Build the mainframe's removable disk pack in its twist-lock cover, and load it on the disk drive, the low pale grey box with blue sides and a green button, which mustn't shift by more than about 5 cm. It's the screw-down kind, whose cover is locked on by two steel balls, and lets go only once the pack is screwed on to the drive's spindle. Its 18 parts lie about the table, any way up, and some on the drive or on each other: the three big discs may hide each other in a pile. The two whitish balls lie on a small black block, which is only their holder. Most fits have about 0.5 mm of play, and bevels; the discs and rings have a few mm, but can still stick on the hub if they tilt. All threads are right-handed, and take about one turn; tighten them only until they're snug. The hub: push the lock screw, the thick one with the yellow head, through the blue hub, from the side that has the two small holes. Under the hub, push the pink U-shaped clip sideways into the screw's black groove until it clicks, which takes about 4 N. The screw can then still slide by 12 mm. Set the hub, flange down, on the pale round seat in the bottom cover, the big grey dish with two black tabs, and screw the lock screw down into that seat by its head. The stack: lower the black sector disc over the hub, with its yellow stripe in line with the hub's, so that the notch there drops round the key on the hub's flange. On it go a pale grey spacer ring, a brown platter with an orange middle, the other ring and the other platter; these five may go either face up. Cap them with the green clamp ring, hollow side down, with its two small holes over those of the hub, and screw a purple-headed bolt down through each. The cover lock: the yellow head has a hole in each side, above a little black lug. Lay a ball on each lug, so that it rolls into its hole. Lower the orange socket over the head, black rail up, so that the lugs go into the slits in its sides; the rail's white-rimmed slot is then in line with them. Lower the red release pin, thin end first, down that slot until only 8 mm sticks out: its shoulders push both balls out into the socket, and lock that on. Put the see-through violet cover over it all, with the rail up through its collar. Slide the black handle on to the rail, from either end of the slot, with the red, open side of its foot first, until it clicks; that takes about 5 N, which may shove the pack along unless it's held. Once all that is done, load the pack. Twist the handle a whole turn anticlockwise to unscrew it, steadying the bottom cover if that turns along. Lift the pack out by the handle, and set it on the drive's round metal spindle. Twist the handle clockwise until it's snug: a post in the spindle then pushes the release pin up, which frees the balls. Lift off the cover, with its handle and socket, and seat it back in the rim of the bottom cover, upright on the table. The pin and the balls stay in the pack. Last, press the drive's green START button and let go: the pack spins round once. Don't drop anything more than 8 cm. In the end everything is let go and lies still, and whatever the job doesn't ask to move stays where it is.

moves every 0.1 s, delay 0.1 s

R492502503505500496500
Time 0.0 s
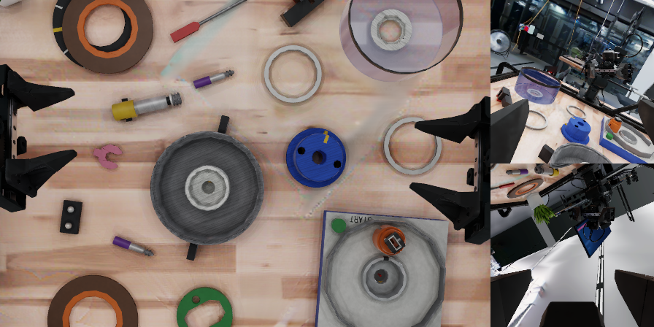C591 R552659251402505520480456412080 L449657259597491522517459410080

R485503505509500492500
R471508505515496488500
R462515503519491486500
R459532499522482485500
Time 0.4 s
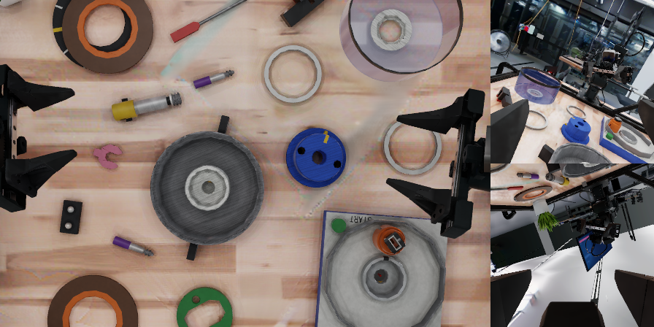C591 R542663252403516516480476405080 L449657259597491522517459410080

R461546495522477484500
R474560494516476484500
R486566496510479484500
R498559499505485486500
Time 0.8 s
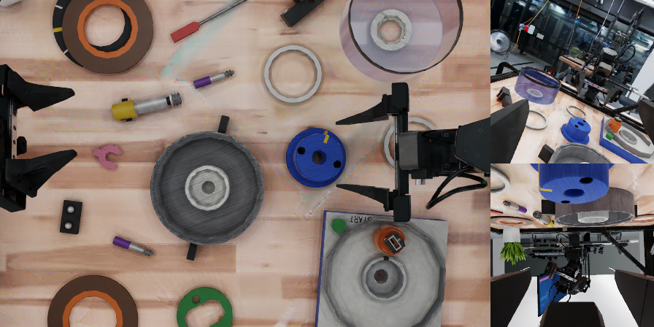C591 R532686251408538492508498400080 L449657259597491522517459410080

R503547499502490488500
R503526500500495493500
R501508500
hold
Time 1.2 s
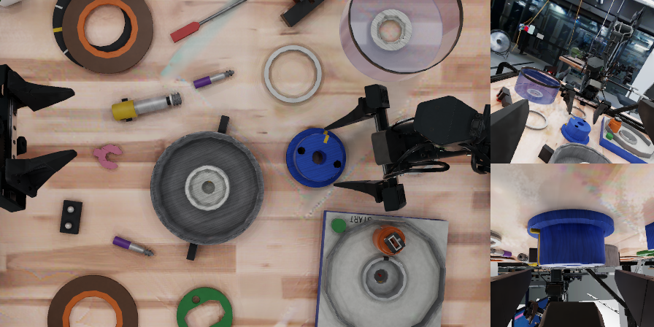C591 R533698250414548484517498402080 L449657259597491522517459410080

hold
hold
R495503500
R492507499501500501500
R491508499
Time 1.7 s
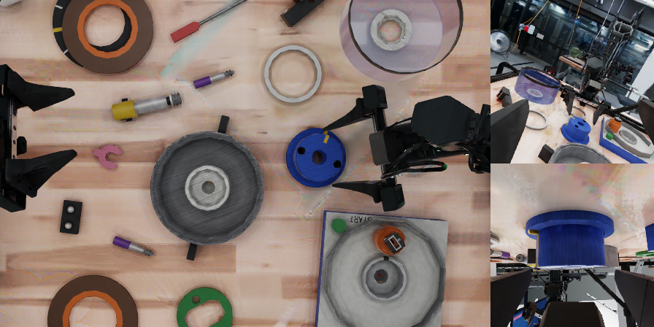C591 R531699250413547484518498402080 L449657259597491522517459410080

R491508500
R492507500
R494506500
R496505500
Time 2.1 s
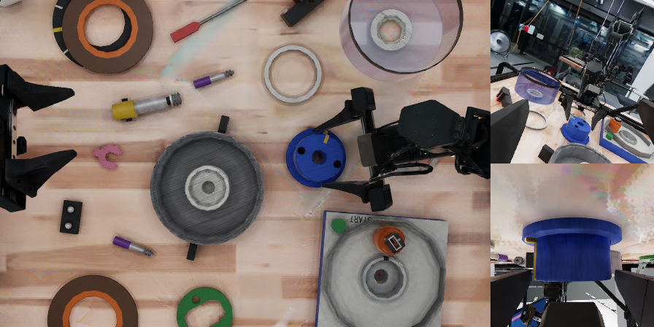C591 R528702250413547484518499402080 L449657259597491522517459410080

R496504500501500501500
R498503499
hold
R500501500500501500460
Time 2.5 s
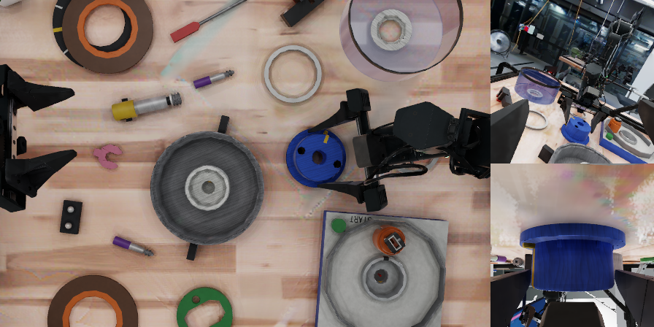C591 R527703250413546484518500402080 L449657259597491522517459410080

R500501500500501500460
R501501500499500499460
R500500501500500499460
R500500500500500500460
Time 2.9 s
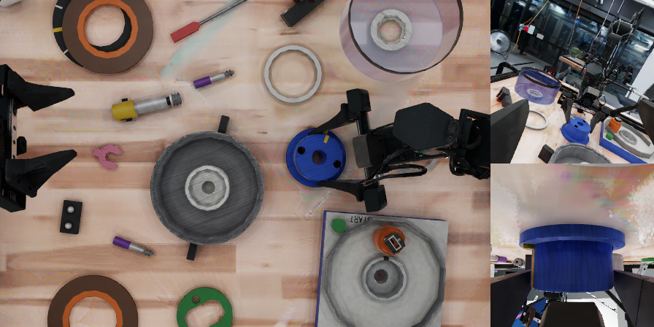C591 R527703250413547484518499402074 L449657259597491522517459410080

hold
hold
hold
hold
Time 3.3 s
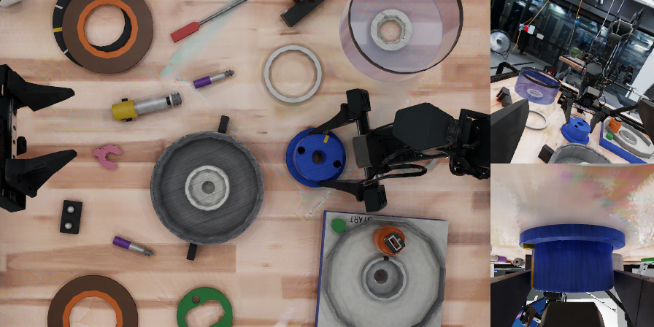C591 R527703250413546485517500402074 L449657259597491522517459410080

R500494501 L503510503502499509500
R500488500 L507520505504499518500
R500483500 L509533508507499530486
R500480500 L510542510508500537486
R491471499499501501490 L506551512507503542479
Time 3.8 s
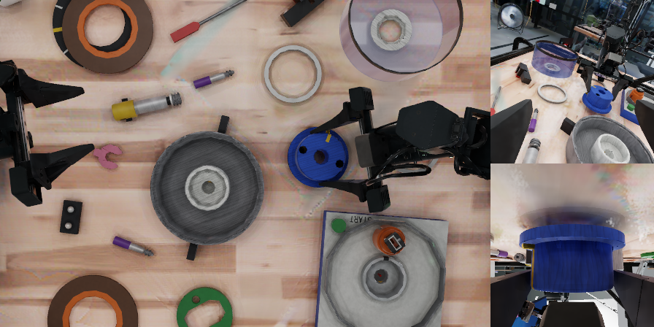C591 R528698250413547485517500401074 L452669262594526524531475408067

R482463498497502502490 L502554512506505544486
R463460495493504502490 L497555509502508544488
R450462492490506502490 L492555508500509543495
R447461487489506500490 L490545505497509535500
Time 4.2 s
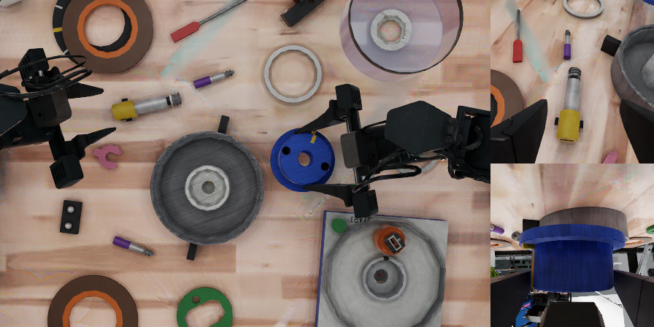C591 R514684248412544485512492401074 L450692266563576517530497405050

R451463485489507498490 L490536502496508528500
R461469484490506496490 L494519502497504515500
R470476483491505496490 L497507501499501505500
R484487491496503497490
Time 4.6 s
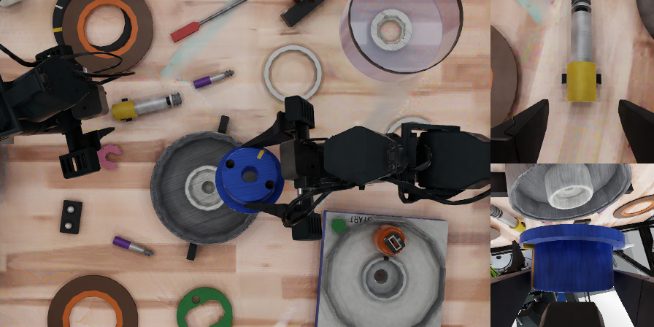C591 R498672242413547487503479402074 L447700267543589511524500403050

R495495496
hold
hold
hold
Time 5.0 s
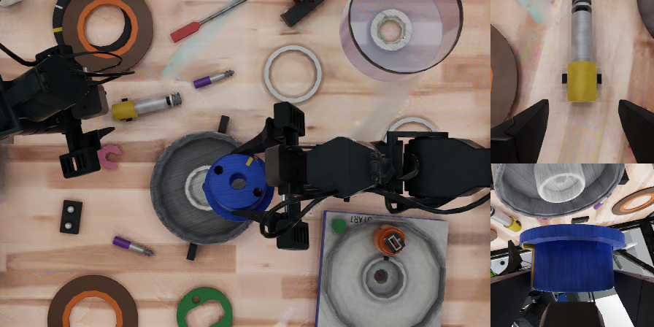C591 R496671241413548488502478402074 L447701267543589510523500403050

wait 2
L503507500497500499500
L506515501495500499500
L506516500495500499500
L504513501496500500500
L502510500497500500500
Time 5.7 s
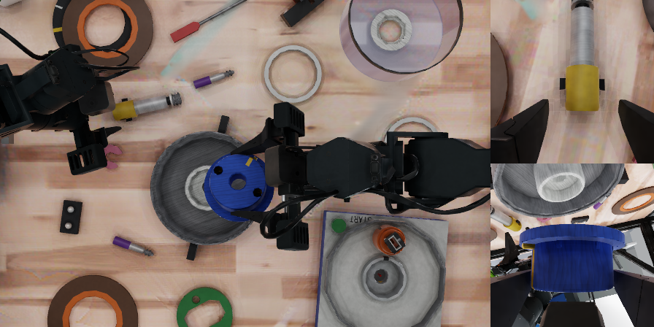C591 R496671241413548488502478402074 L449706267545589505524494403050

L502508500497500500500
L501505500
hold
L501500500500501500460
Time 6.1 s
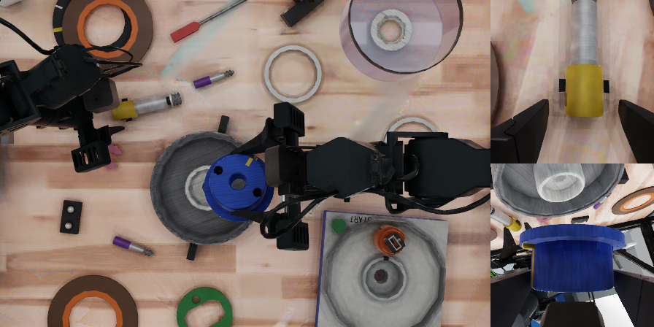C591 R496671241413548488502478402074 L450708267545589503524491403050

L501500500500501500460
L500500500500500500462
L500500500500500500473
L500500500500500500473
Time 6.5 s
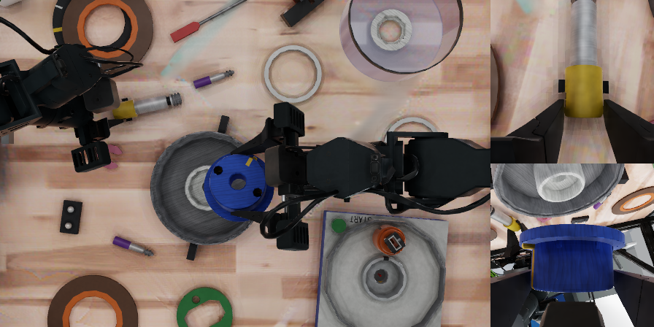C591 R496671241413548488502478402074 L450708267545589503524491403027

L500500500500500500473
L500491500
L499481500
L503468500503503498490
L505462500506507496490
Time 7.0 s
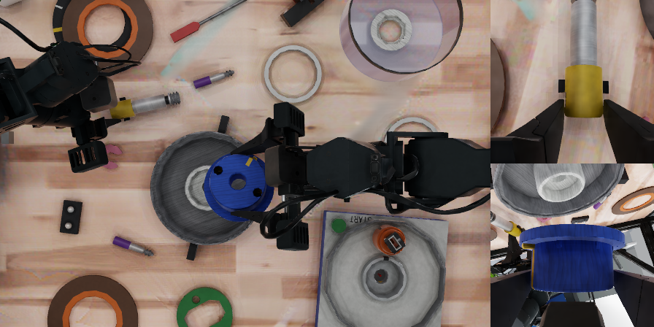C591 R496671241413548488502478402074 L450701267545589503523492403027

L515449500516519491490
L522440500525529486490
L527437499534536484490
L527438498537537484490
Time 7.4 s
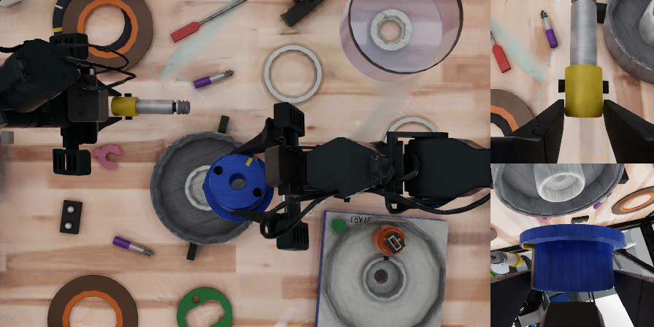C591 R496671241413548488502478402074 L458680267561579509488521403027

L527439494540537486490
L526439493542535487490
L526442490544534489490
L526445490546532491490
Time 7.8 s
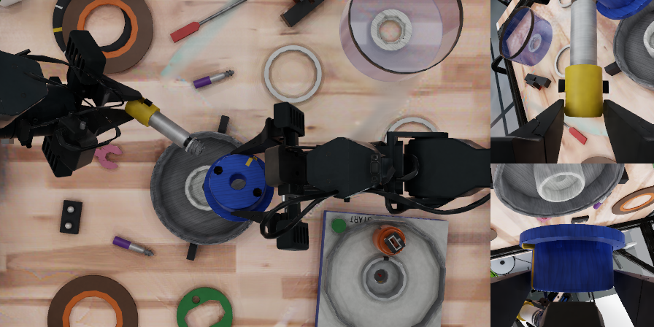C591 R496671241413548488502478402074 L469656265580559513455572447027

L527450488547531494490
L528455487548530496490
L530462485549530499490
L531468484549529501490
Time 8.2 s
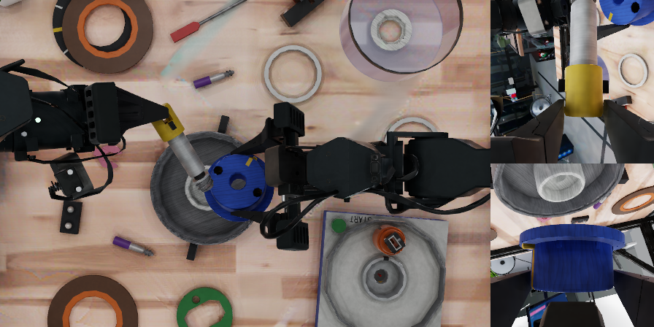C591 R496671241413548488502478402074 L481638260588547510452585523027

L531477483550529503490
L530484482550529504490
L529500481546527504490
L529512479542526504490
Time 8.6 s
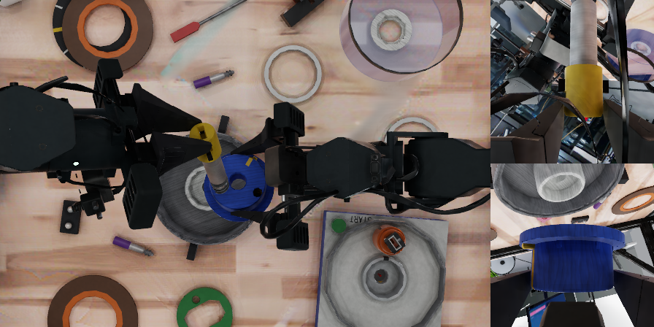C591 R496671241413548488502478402074 L493632253588547505472544586027

L519523484525516503490
L509526489511507501490
L502518495
L501506498
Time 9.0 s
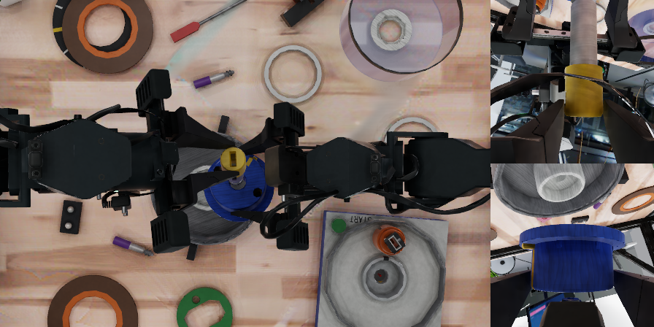C591 R496671241413548488502478402074 L498642248587549502485522596027

L500498501
L500498500
L500498500
L500497501
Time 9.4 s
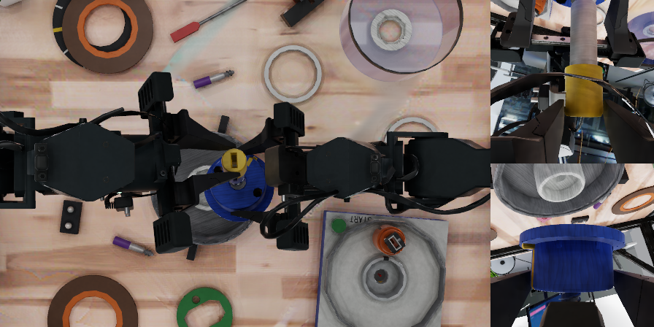C591 R496671241413548488502478402074 L498642248587549502485522596027

hold
hold
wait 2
L499501499500503498490
L499502497501506496490
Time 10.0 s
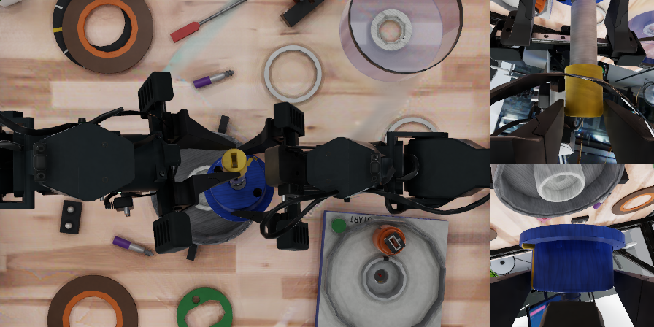C591 R496671241413548488502478402074 L498642248588548502486522596027

L499503497501505497490
hold
L500501499
L500503500
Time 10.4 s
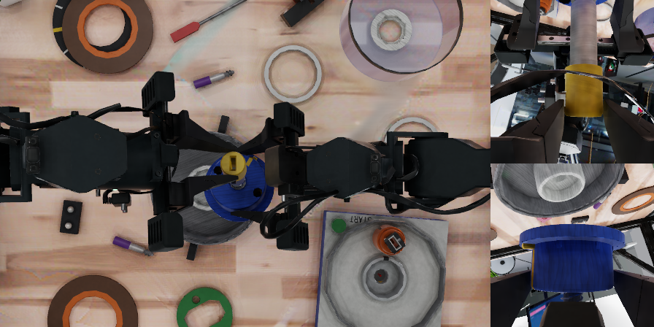C591 R496671241413548488502478402074 L498642247589546498491521597027

L500504499
L500505499
L500505499
L500505499
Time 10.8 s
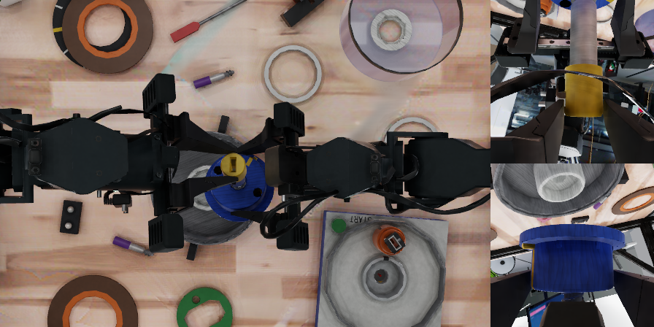C591 R496671241413548488502478402074 L498644247589546498492521597027

L500504500
L500505499
L500506499
L500506499
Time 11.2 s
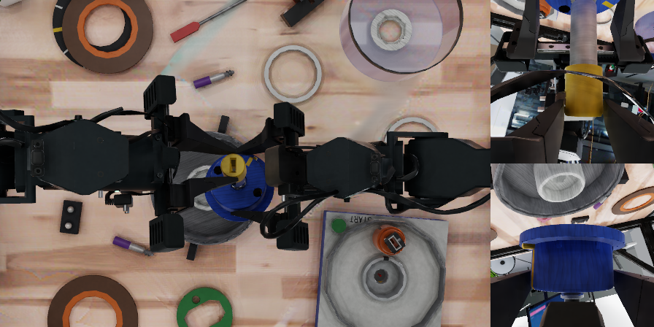C591 R496671241413548488501478402074 L498645246589545498492521597027

L501507498
L501506499
L500505499
L500503500
